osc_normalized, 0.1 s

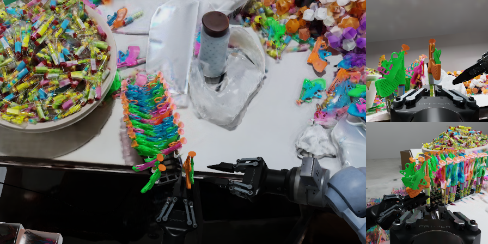R 524 2 59, 19 92 -35, 98 -20 -1, 26. L 520 57 54, 93 -8 36, -4 -99 -13, 10. Camera 112 24 1093, 46 4 -89, 9 -100 0

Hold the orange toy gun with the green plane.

[-0.001, 0.014, -0.011, -0.028, 0.008, 0.011, 0.52, 0.003, 0.017, -0.004, 0.000, 0.000, 0.000, 1.00]
